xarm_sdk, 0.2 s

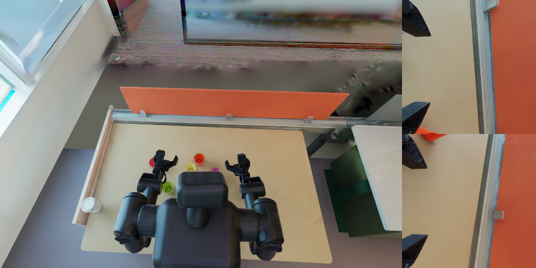R 469 -206 167, 76 14 -63, 21 -98 3, 103. L 482 239 165, 80 -9 -60, -12 -99 -1, 103. Camera -85 -21 1481, 49 3 -87, 5 -100 -1
right.set_servo_cartesian([469.1, -205.6, 166.6, 177.6, -50.6, 13.9])
right.set_gripper_position(850)
left.set_servo_cartesian([482.3, 239.0, 165.4, -179.1, -53.3, -7.7])
left.set_gripper_position(850)

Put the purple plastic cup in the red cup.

right.set_servo_cartesian([448.4, -179.1, 153.7, 177.3, -46.0, 18.1])
